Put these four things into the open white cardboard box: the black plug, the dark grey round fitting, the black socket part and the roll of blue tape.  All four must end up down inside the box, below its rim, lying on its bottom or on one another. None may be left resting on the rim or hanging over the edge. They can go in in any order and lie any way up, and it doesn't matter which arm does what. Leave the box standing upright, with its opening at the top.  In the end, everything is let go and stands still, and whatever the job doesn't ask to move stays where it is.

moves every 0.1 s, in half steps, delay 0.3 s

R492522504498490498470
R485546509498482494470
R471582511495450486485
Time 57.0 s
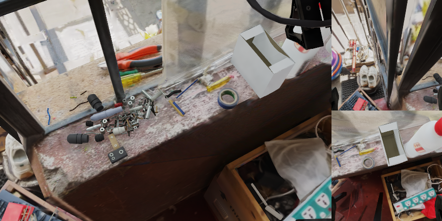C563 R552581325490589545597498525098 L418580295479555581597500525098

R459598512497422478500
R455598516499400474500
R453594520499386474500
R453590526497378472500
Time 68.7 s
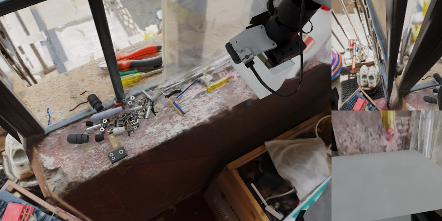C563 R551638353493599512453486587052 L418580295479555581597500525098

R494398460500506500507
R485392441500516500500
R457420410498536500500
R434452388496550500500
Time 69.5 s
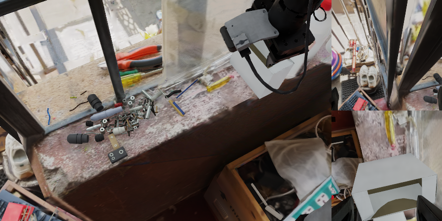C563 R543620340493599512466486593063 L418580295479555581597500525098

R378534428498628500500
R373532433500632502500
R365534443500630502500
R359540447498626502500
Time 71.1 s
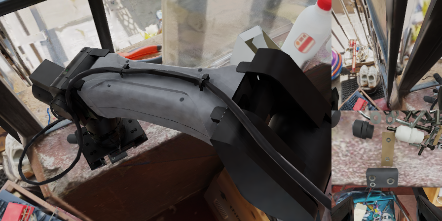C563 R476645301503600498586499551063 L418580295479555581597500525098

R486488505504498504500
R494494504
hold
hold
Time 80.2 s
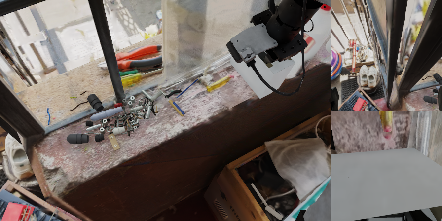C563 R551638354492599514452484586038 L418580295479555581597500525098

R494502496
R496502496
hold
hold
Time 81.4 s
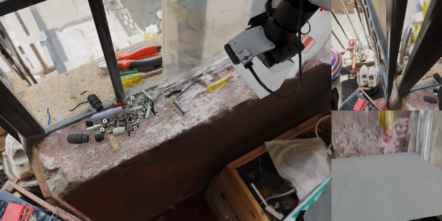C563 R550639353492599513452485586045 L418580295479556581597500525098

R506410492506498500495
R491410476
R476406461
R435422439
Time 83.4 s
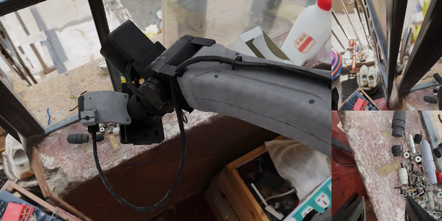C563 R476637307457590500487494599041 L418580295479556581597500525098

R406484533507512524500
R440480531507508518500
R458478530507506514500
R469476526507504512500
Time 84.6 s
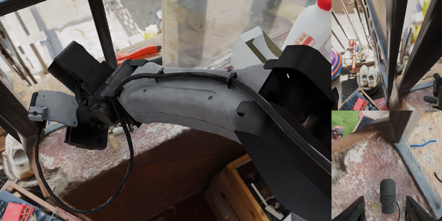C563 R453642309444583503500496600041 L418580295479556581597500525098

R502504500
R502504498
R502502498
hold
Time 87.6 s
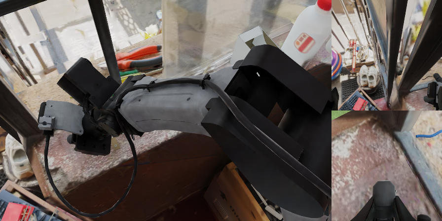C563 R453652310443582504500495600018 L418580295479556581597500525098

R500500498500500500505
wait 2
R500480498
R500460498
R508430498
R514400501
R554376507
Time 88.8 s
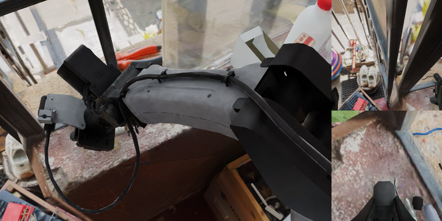C563 R458643310445583503500497600015 L418580295479556581597500525098

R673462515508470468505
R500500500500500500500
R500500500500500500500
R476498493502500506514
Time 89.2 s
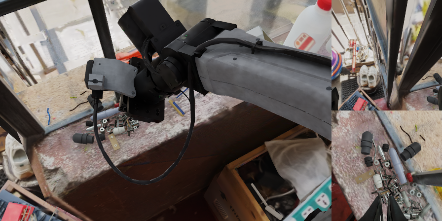C563 R482629318448585507500492600008 L418580295479556581597500525098

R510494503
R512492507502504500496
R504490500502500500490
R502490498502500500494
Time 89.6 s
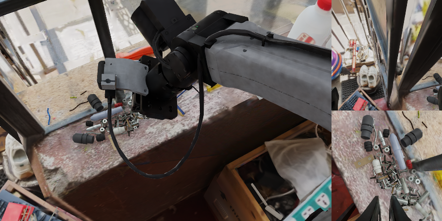C563 R485630319450586505498493600016 L418580295479556581597500525098

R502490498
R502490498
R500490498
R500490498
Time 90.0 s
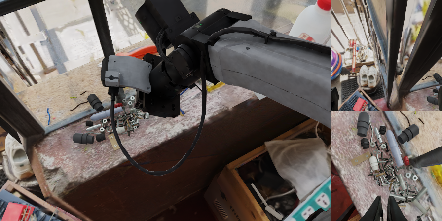C563 R485630319450586506499493600007 L418580295479556581597500525098

R500490500
R500494502
hold
hold
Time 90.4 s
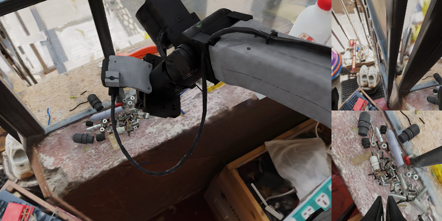C563 R486630319450586506499493600007 L418580295479556581597500525098

hold
R484506495500502500529
R467512488500502500529
R435524475498508500515
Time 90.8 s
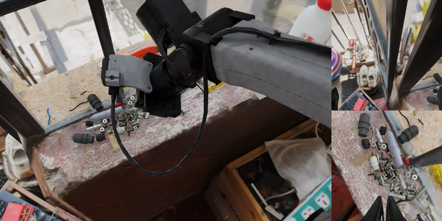C563 R486629319450586506499492600007 L418580295479556581597500525098

R408538463496514502500
R390554468492522500500
R383562480490530499500
R392552500492530500500
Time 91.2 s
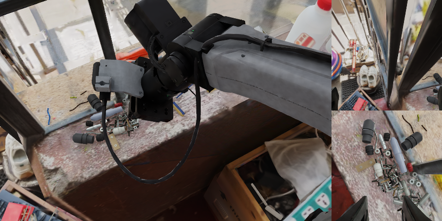C563 R480629316450586507498491600035 L418580295479556581597500525098

R397532517498528504500
R421518524502522506500
R443520521502516506500
R467518514500512504500
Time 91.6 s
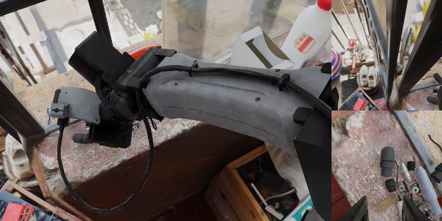C563 R463639309454588506506497600035 L418580295479556581597500525098

R477516511500508502500
R479510511500506504500
R480506509
R482508507
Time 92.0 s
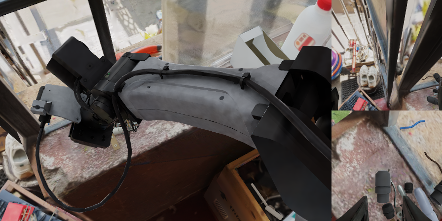C563 R458641311453588509511496599035 L418580295479556581597500525098

R482508507
R486508505
R490504503
R494500502
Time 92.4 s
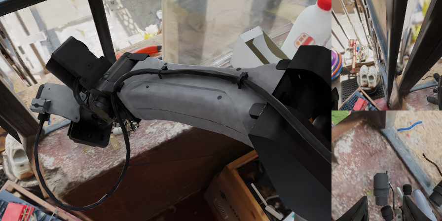C563 R457641311452587509513497599035 L418580295479556581597500525098

hold
hold
hold
hold
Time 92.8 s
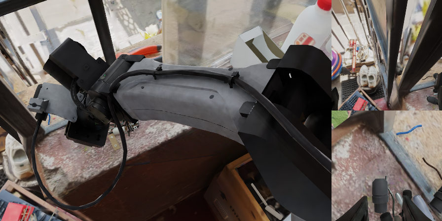C563 R455642312451587510514497599035 L418580295479556581597500525098

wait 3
R496510494500498498500
R493518488
R493526488
R494528494500496500500
R500532498
R506536498
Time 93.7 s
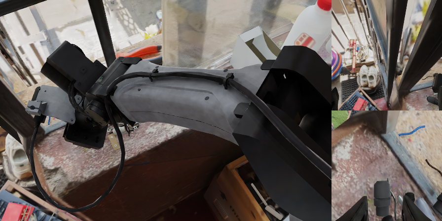C563 R454643311452587509512496599035 L418580295479556581597500525098

R510540497
R510542497
R510540497
R510538497
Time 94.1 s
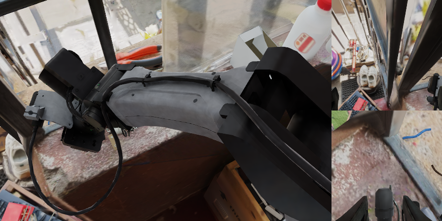C563 R453647311451587509512496599035 L418580295479556581597500525098

R510528497
R510520497
R510516497500500498495
R512514495498500498495
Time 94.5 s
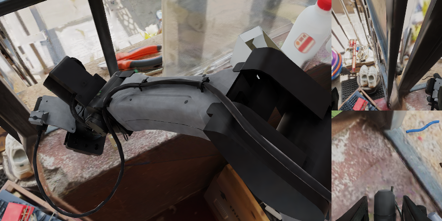C563 R453651311451587509512496599035 L418580295479556581597500525098

R514516495498500496490
R514516495498500496490
R512512495498500496490
R508508498498500498490
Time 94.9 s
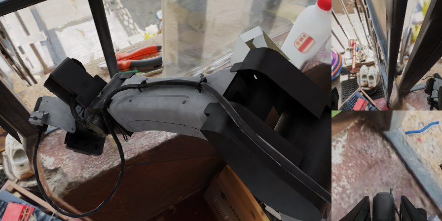C563 R453651311451586510512496599029 L418580295479556581597500525098

R504502500500500500490
R502502500500498500491
R502502498500498500495
R502502498500498500495
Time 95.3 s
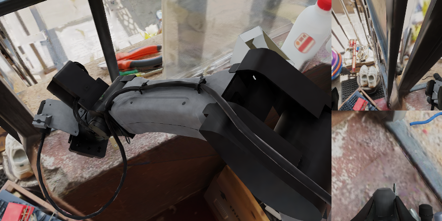C563 R454653310452587509512496599018 L418580295479556581597500525098

R502502498500498500495
R502502498498498498505
R502502496
R502502496
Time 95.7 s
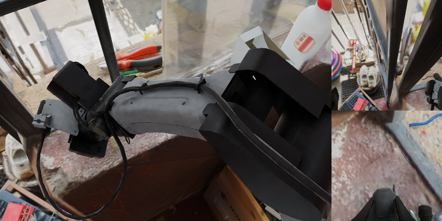C563 R454653310451587509512496599017 L418580295479556581597500525098

R502502496
R504502496
R504502496
R502502496
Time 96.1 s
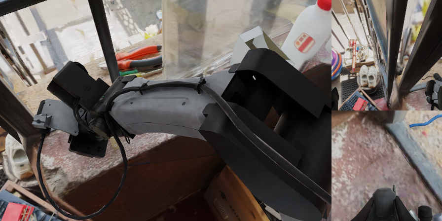C563 R454653310451587509511496599017 L418580295479556581597500525098

R502502496
hold
hold
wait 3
R500480502
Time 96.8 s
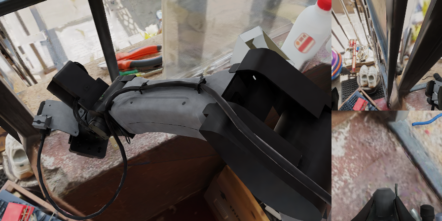C563 R454653310452587508511497599017 L418580295479556581597500525098

R500462502
R504430502
R506400504504502504500
R542372506510492503500
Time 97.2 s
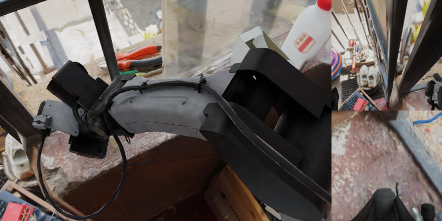C563 R455653309454588507511498599017 L418580295479556581597500525098

R578354510516484499500
R623370516521472489500
R653398516523462479500
R671432525524452469500
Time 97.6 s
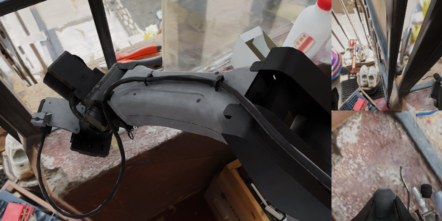C563 R459645308458591505509499600017 L418580295479556581597500525098

R681454529522446461500
R678464549524442457500
R673462563524440455500
R662452577526442461500
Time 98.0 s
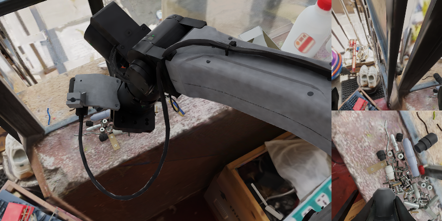C563 R481629312466594507493490599017 L418580295479556581597500525098

R656442588528444465500
R654442590523454473500
R654444588517462479500
R650456586511472487500
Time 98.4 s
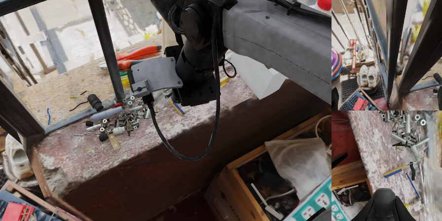C563 R511625326485598509467487593017 L418580295479556581597500525098

R644470586507478490500
R618500572504480494500
R591522561502482496500
R552528541504484498500
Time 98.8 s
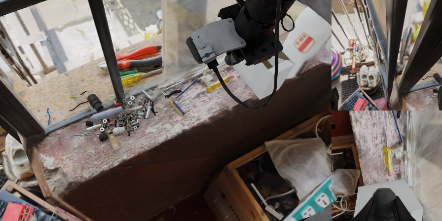C563 R534618339491599513458484589017 L418580295479556581597500525098

R528524538508488500500
R510504531512490503500
R505496522512494503500
R503494516510496503500
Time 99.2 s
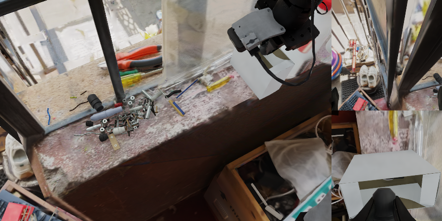C563 R549623347494599509453489588017 L418580295479556581597500525098

R503492514508498500500
R503494512506500500500
R503494510506500500500
R503494510506500500500
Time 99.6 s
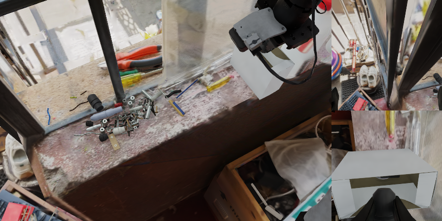C563 R549624349492599511450487586017 L418580295479556581597500525098

R502494508
R500494504
R500494502
R500494500
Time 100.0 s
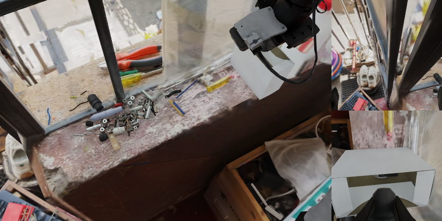C563 R550624350492599513450485585017 L418580295479556581597500525098

R500496500
R500496500
R500496500
R500496500
R500496500
R500496500
R500496500
R500496500
R500496500
R500496500
hold
R500496500
R500496500
hold
R500502500
R500510500
R500514500
R498522500
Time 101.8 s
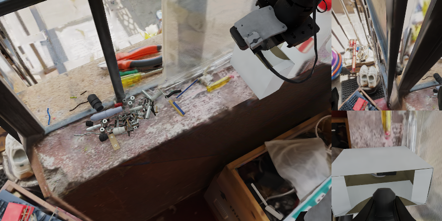C563 R550624351492599513450485585017 L418580295479556581597500525098

R498528496
R498530496496502500500
R498530496
R498530498
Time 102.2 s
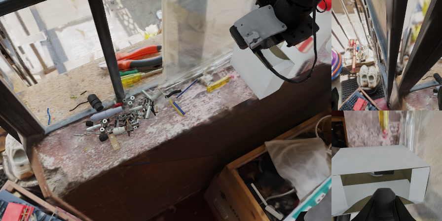C563 R550624351492599515450483585017 L418580295479556581597500525098

R498534496
R498534498
R498536498
R498538498
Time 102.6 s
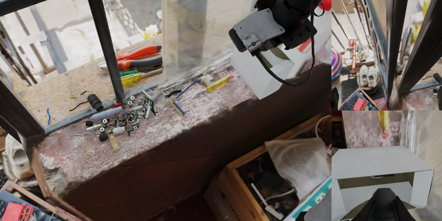C563 R550626352492599515450483585017 L418580295479556581597500525098

R498542496494502500500
R498544496492502500500
R498544496492502500500
R498544498492502500500
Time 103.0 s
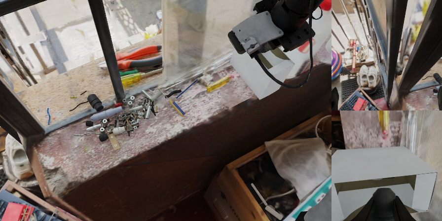C563 R550628352492598516450482585017 L418580295479556581597500525098

R498550496492502500500
R498552496490502499500
R498556496490502499500
R498554496490502499500
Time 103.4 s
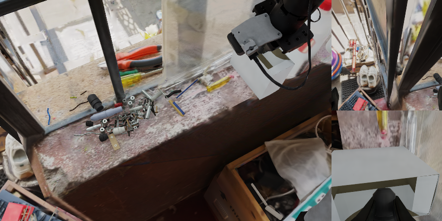C563 R550629352492598517450481585017 L418580295479556581597500525098

R498554494490502499500
R498554494490502499500
R498556496490502499500
R498554496490502499500
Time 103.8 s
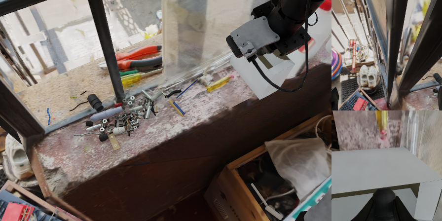C563 R550632353492598517450481585017 L418580295479556581597500525098

R498548494490502499500
R498542492490502499500
R499540490490502499514
R499538490490502499509
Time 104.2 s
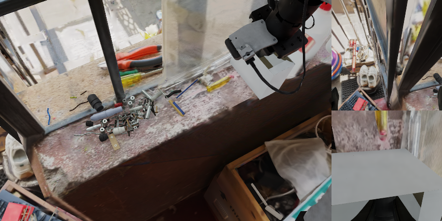C563 R550634354492598517450481585017 L418580295479556581597500525098

R499540488490502499500
R499534490490502499500
R500520494494502500500
R500506498
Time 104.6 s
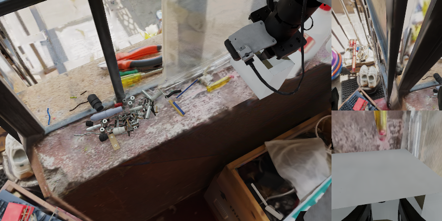C563 R550636354492598517450482585027 L418580295479556581597500525098

hold
hold
hold
hold
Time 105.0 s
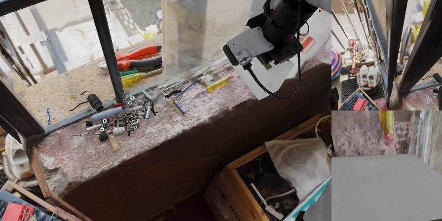C563 R550639353492599514451484586026 L418580295479556581597500525098

hold
R502480496
R502462494
R505438490
R504416492
R501394488504500500528
R497382476504500500528
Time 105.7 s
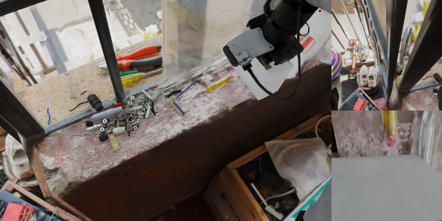C563 R550639352492599512451486586026 L418580295479556581597500525098

R469392446502510502514
R438406419500522504500
R403442395498536506500
R384476384496550508500
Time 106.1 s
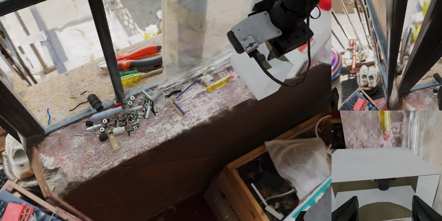C563 R550625351492599514453484587053 L418580295479556581597500525098

R382508386493564510500
R385522402497578512500
R384524416503588514500
R382522428507594516500
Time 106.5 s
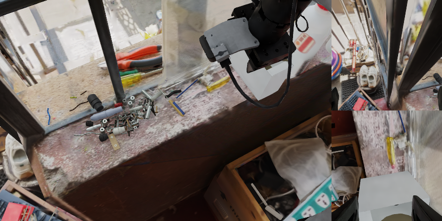C563 R533619335490599513464485592053 L418580295479556581597500525098

R377520436511598519500
R375520441511602519500
R371524447511602521500
R368528451509604520500
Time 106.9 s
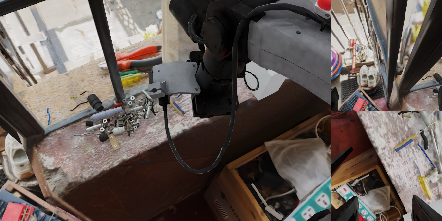C563 R511627314492599511501489599053 L418580295479556581597500525098

R363538471507600520500
R356536490509596520500
R355520549513590525500
R361508591515584525500
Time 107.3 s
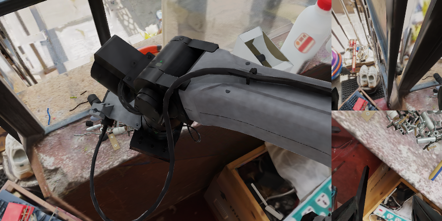C563 R493633302493599515536489592053 L418580295479556581597500525098

R385500628513572523500
R410498650511564519500
R443498639509546511500
R460502620508530504500
